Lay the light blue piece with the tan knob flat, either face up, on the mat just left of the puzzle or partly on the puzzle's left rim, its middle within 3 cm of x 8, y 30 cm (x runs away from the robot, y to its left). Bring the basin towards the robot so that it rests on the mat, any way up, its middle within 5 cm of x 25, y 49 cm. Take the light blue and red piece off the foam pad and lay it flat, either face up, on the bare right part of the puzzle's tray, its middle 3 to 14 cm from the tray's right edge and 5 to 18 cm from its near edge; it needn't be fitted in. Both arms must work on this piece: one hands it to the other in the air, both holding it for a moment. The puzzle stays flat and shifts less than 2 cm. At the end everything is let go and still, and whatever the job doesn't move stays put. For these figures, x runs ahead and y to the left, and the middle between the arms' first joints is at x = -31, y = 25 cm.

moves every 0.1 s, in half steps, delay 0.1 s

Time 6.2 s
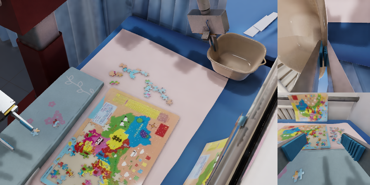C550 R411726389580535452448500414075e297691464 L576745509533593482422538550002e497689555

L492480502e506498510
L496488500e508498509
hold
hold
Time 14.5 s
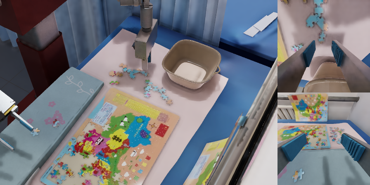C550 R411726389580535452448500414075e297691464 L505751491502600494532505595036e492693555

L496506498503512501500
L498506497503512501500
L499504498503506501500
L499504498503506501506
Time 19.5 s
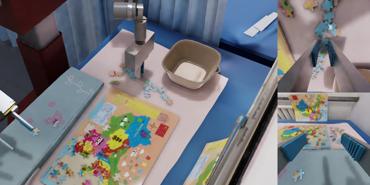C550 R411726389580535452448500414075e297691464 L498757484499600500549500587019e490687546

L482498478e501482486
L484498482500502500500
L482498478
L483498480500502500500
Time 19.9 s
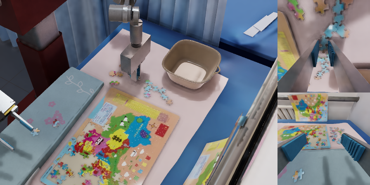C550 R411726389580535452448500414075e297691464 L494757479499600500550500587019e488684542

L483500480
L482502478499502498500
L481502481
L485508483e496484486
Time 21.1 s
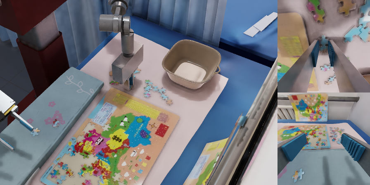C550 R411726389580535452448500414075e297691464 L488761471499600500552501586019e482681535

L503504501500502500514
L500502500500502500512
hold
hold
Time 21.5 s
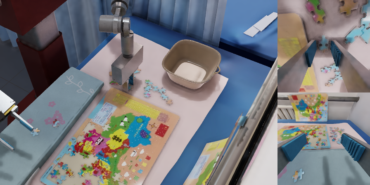C550 R411726389580535452448500414075e297691464 L488762472499600500552501585031e483680535

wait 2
L500488500
L500476500
L502472499
L502472499
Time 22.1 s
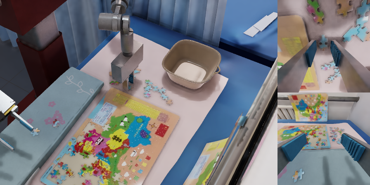C550 R411726389580535452448500414075e297691464 L488759472500600500553500585031e484679535

L500484500
L500496500
hold
hold
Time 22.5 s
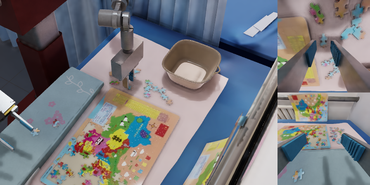C550 R411726389580535452448500414075e297691462 L488756472500600500553500585031e486677535

R511504503514498501500 L493494497495498503500
R522510505529494501500 L489488493491496505500
R518506506520494502500 L492490495493498504500
R518506506520496502500 L490490495492500502500
R524508509530496503500e492512390 L486486492490498503500
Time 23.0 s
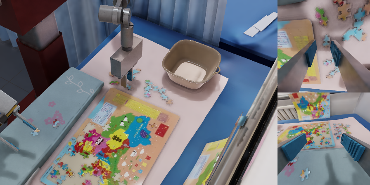C550 R414728390581543460451513414075e294693449 L486754470497600495551506586031e488678538

R518504506520496502500e493504411 L491490494493498504500e519492512
R515506505516496504500 L491492494493498504500e520492514
R521510511529496506500 L488488491490498503500
R516506507521496504500 L490492495492498502500
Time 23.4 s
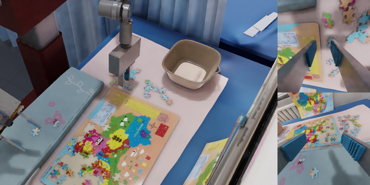C550 R418730392580552471452528417075e294695432 L483751469494599489550513586031e491678541

R515506505519498505500 L490492495492498502500
R522510513527500507500 L485490490489498504500
R517504509516500504500 L489492493493498504500
R514506508516500507500 L490494495493498504500
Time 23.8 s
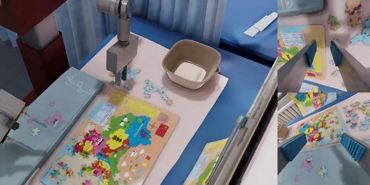C550 R421731393579558481451540422075e298696416 L481749467492598482548520585031e494680544

R517512513527502510500 L485490490489498504500
R513506506516500507500 L490494495493498504500e512496512
R512506512517502509500 L490494495493498504500e511494510
R515512517523504512500 L485492490490498503500
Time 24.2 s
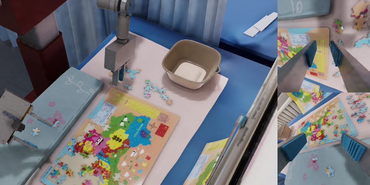C550 R424733396575565489448549430075e303695403 L478748466489596476546526585031e495681547

R512506509514502508500e535512472 L487494494492500502500
R510506513513504511495 L487494494492498502500
R511512519521506515495 L485492490491496505500
R511506514513504511500 L489496493493498504500
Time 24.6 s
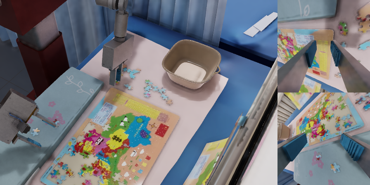C550 R426735399569572496441552438072e312697396 L475746464487595470544532584031e496682549

R509506515512506512495 L489494493492500502500
R508510521516508518495 L483492491490498503500
R509504515512506512500 L487496494493498504500
R507506515508506514494 L487496494493498504500
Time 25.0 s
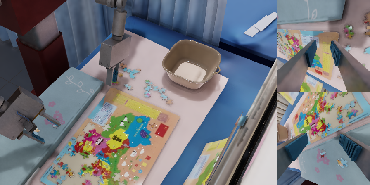C550 R428737402561579501433552447068e324701392 L472745462485592464542539582031e496684551

R504512521511510522495 L485494490490498503500
R508506516508506514500e560524503 L489494493492500502500
R506506517507506515495e561524508 L487494494493498504500
R500510523508512521495 L482492490490498506500
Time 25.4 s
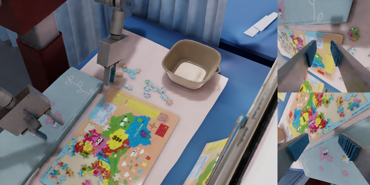C550 R429739406551586503424546454063e336705391 L469744461483590459540544580031e496686553

R503504517504506514500 L489496493492498502500
R500504516502506515495 L490496495494498501500
R498508520504510521495 L486494492490498503500
R502506520504506519500 L488496491491498505500
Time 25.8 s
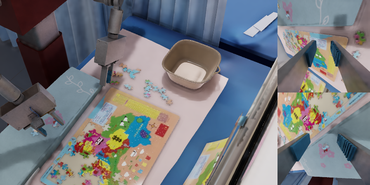C550 R428741410539592503415537462058e349707392 L466742459481586453538550578031e496689555

R500504516502506515495e555512521 L489496493493498504500
R498506515500508516495e553512526 L487494494495498503500
R499506517500506516500 L490496495495500503500
R498504513501504513500 L491496494494500501500
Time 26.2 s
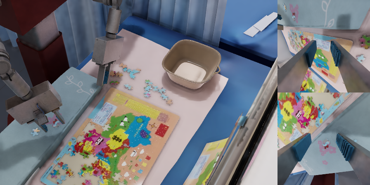C550 R428743413527596502409526467054e361709395 L464741458480584449535555576031e495691557

R498502513500506512500 L492496495494498501500
R497504511500506512500 L491498496
R497504511499504510500 L493498497497498502500
R499502510499504510500 L493496497495500503500
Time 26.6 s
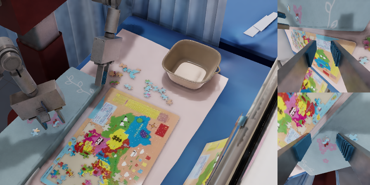C550 R427743415519598502406518471054e368709397 L462741457479581446534558574031e494693559

R498502508501502509500e524504520 L492498495
R498502508500502507500e519506519 L493498497497498502500
R499502505500504504500 L495498499
R499502505500502504493 L496500498
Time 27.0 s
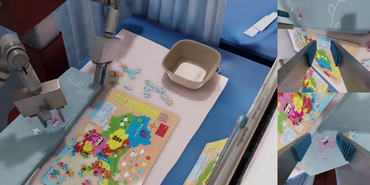C550 R427744417513599501405512472054e373709400 L461740456478579443533561572031e494694559

R499502505500502507493 L496498498498500501500
R500502507498502508500 L496498498497500502500
R498502508498504508500 L496498498
R498502508500504507500 L495498496496500500500
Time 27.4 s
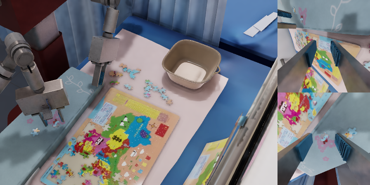C550 R427744418507600500404507475048e375709401 L460740455478578442532562572031e493695560

R500502507500502507500 L495498496
R497502507500502507500 L496498498498498501500
R497502507500502507500 L495498499497498502500
R499502505499502505500 L495500499
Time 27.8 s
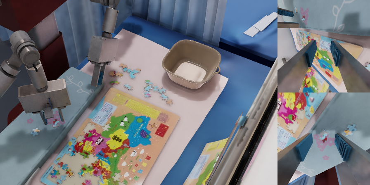C550 R426745420502600500403502477048e378708403 L459739455477577440531564570031e493695561

hold
Re502494492
Re499494491
hold
